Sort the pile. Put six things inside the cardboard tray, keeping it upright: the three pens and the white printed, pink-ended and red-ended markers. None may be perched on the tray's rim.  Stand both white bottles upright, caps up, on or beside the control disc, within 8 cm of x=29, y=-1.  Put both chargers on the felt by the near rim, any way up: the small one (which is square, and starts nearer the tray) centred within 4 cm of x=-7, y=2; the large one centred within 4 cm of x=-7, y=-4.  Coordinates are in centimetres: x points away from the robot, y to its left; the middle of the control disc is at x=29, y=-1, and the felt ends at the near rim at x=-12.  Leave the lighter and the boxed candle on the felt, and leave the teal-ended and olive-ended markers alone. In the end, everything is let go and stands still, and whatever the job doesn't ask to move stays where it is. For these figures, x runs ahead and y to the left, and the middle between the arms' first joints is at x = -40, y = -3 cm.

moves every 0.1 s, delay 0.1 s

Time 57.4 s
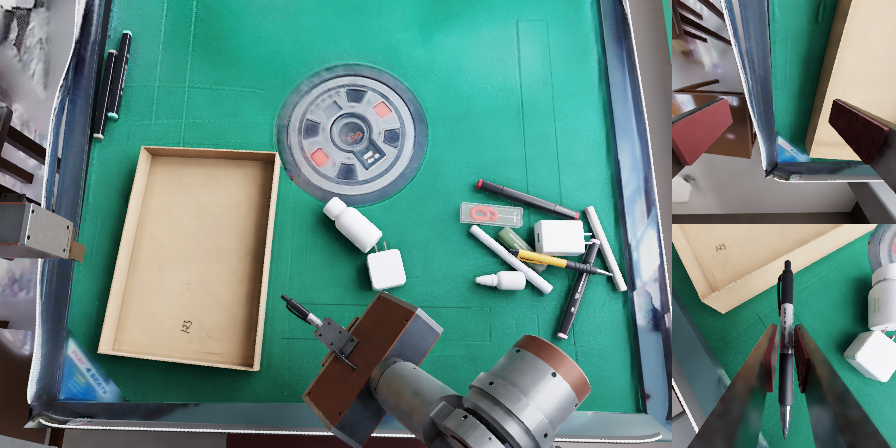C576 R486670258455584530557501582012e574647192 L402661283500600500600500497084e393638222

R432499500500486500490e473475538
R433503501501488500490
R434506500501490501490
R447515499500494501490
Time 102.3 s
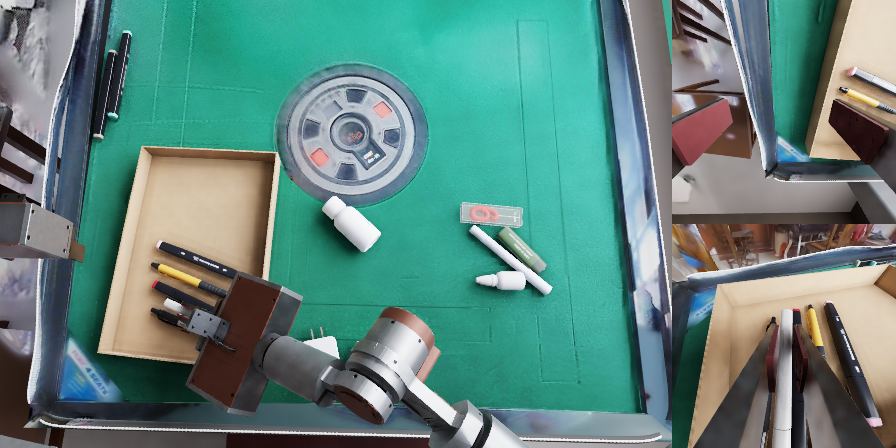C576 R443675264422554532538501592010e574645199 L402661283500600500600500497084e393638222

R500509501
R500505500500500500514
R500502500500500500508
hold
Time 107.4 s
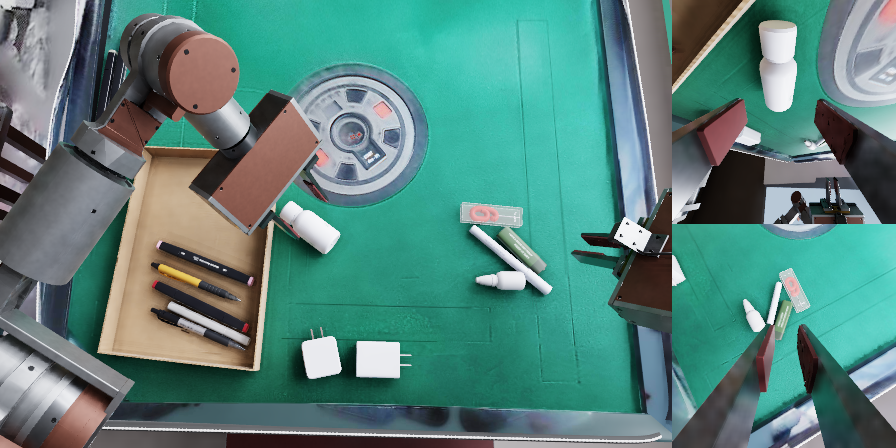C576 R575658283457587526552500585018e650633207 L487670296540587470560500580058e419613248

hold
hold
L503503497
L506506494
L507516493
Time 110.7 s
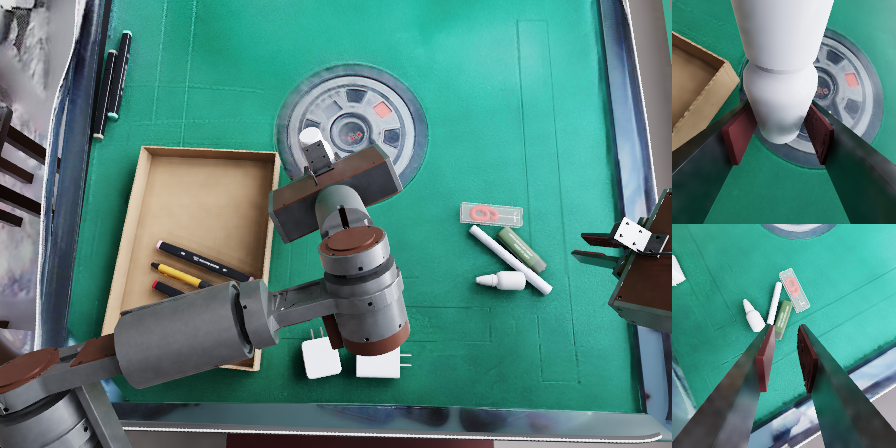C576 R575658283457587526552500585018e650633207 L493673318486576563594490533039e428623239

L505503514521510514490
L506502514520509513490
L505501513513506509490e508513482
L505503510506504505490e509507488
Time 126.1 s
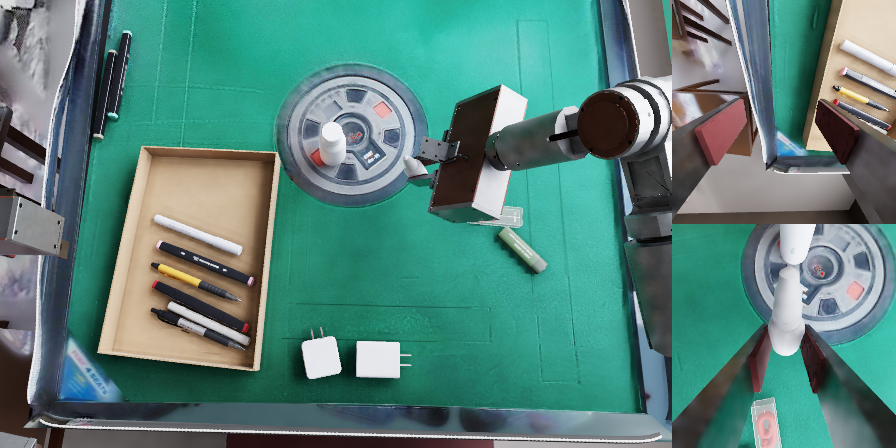C576 R523673317445581519529497596024e592629229 L402657283500600500600500497060e388635225

R476503529505503525490
R477505527504503520490
R483506519502502511490
R490508511500501504490
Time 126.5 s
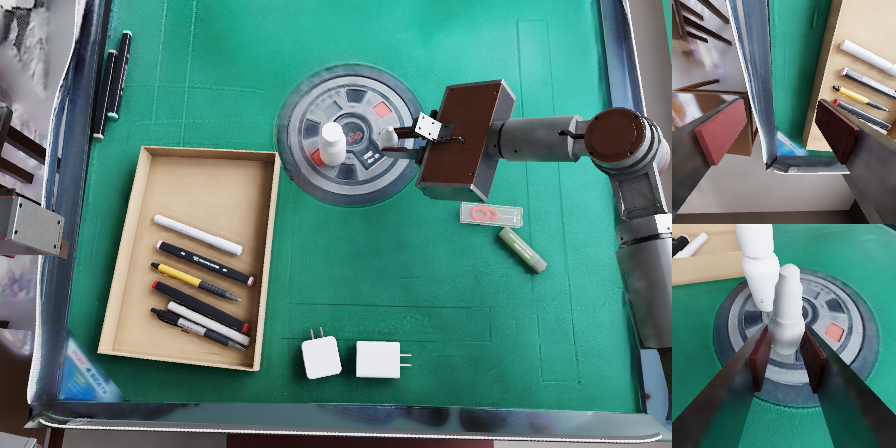C576 R516676326426563525533500595024e590630227 L402657283500600500600500497060e388635225

R495503506
hold
hold
hold
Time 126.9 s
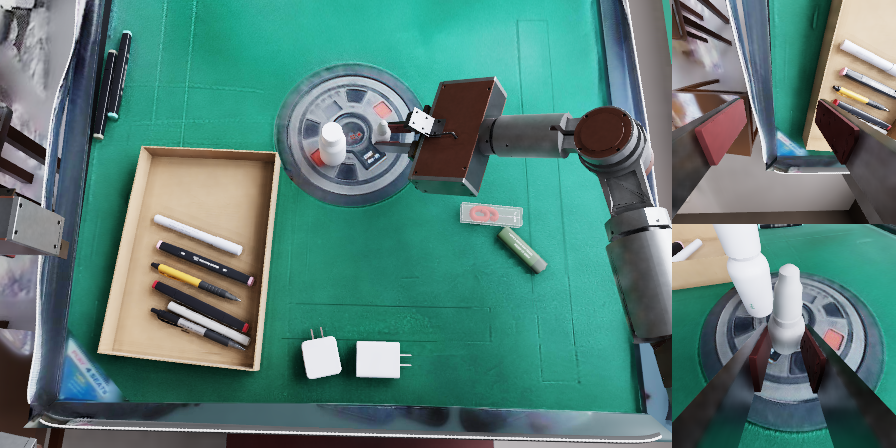C576 R514677329425561526533501594024e589628229 L402657283500600500600500497060e388635225

R500505500
R500510500
R500510500
R500509500
R500505500500500500523
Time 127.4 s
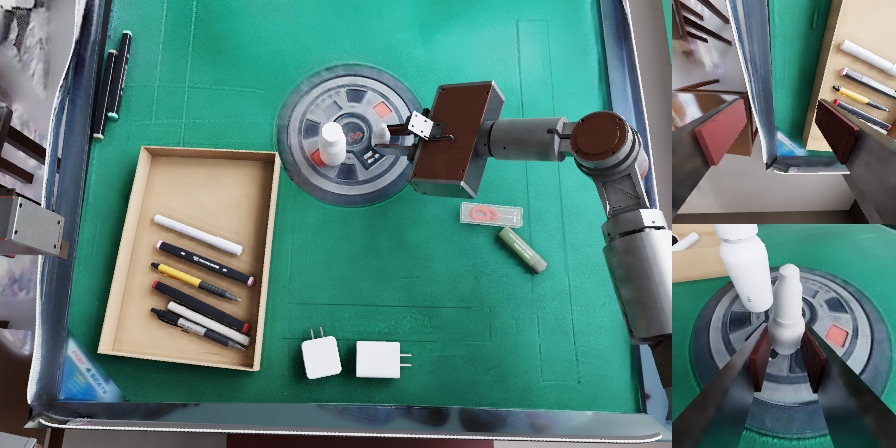C576 R514681329425560526533500594024e588627229 L402657283500600500600500497060e388635225

R499502500500500500523
R499501500500500500515
hold
hold
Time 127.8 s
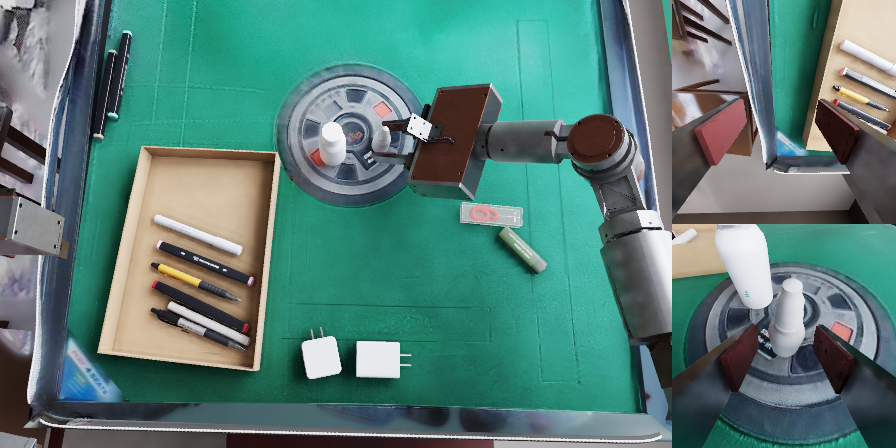C576 R514682329425560526533500594046e589628229 L402657283500600500600500497060e388635225

hold
R506495498
R513490496
R519476493
R524463492
R518457487
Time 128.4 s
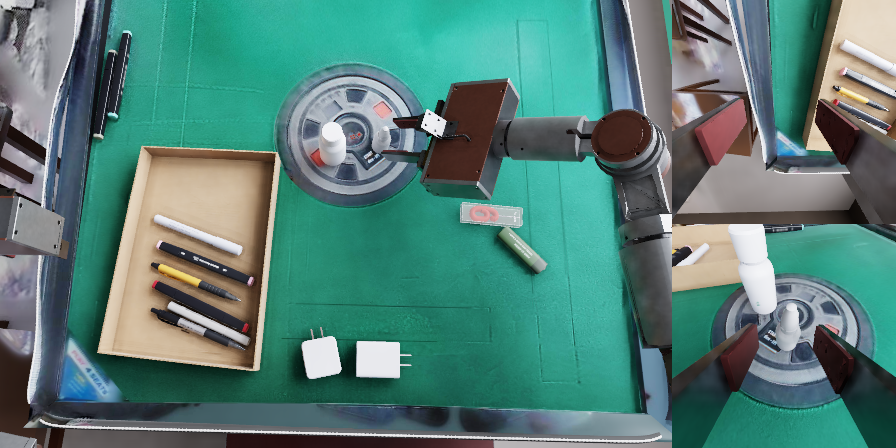C576 R520671326424560526533501594046e592631226 L402657283500600500600500497060e388635225

R510455482
R513469463
R519483446
R521497441
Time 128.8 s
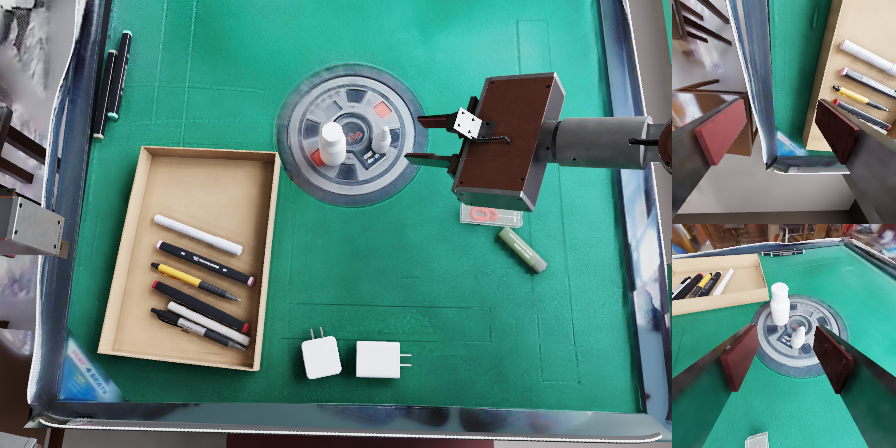C576 R526656312424560526533500594046e598638218 L402657283500600500600500497060e388635225

R520502445
R514503461
R509503476
R504501489
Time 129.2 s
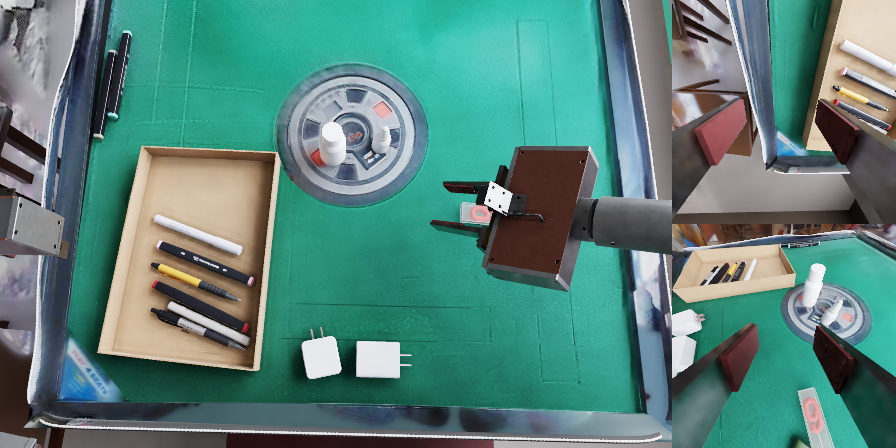C576 R531656295425560526533500594046e603647204 L402657283500600500600500497060e388635225

R502501497
hold
hold
hold
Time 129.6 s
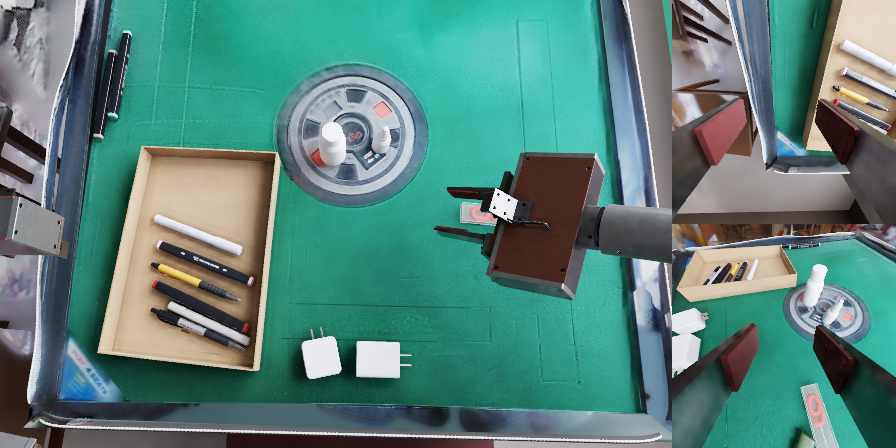C576 R532656294425560527533500594046e604647203 L402657283500600500600500497060e388635225

hold
hold
hold
hold
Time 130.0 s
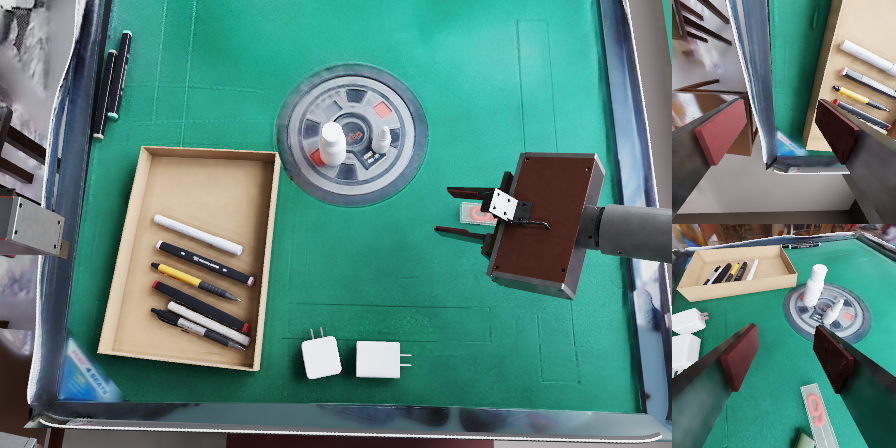C576 R532656294425560527533500594046e604647203 L402657283500600500600500497060e388635225

hold
hold
hold
hold
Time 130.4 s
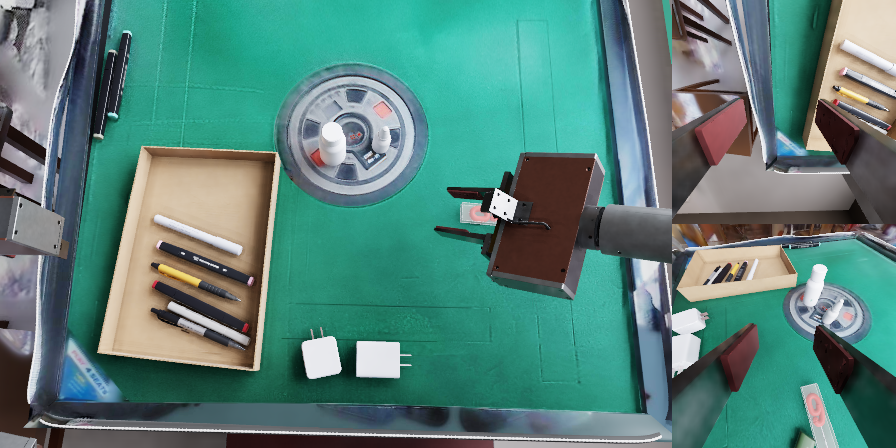C576 R532656294425560527533500594046e604647203 L402657283500600500600500497060e388635225

hold
hold
hold
hold
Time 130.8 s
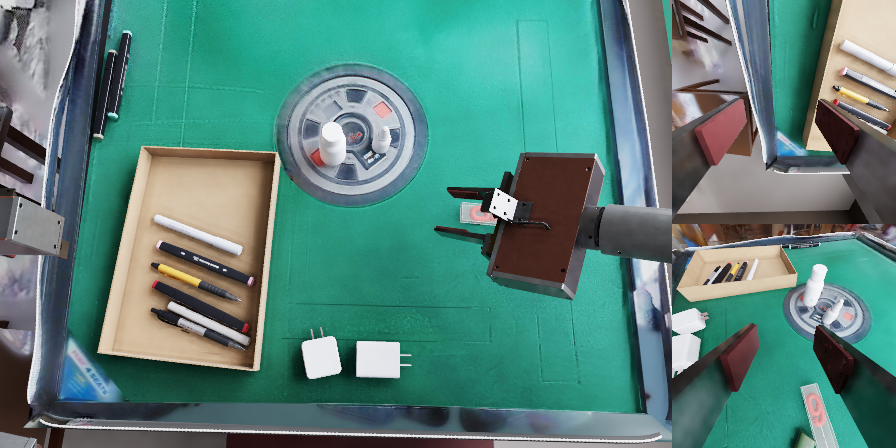C576 R532656294425560527533500594046e604647203 L402657283500600500600500497060e388635225

done
